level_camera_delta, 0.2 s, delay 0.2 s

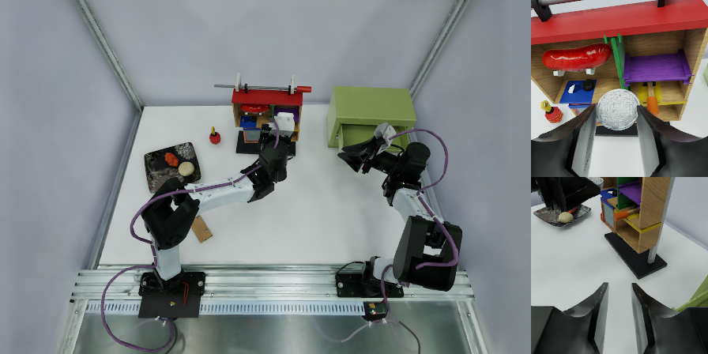R 232 716 517, -84 0 54, 54 1 84, 26. L 14 694 591, -1 -1 100, 99 14 1, 41. Camera 951, -1 86 51, 100 1 0

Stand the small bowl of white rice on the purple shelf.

R500500500500500500499 L529491509505506501459
